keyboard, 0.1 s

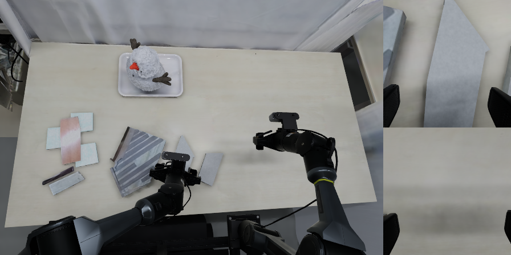R 367 716 158, -1 97 26, 100 0 4, 98. L 48 791 60, 9 91 40, 99 -3 -16, 86. Camera 871, 12 96 26, 99 -13 0

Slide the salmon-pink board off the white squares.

L> a25 r1 w6 k1 q3 z2
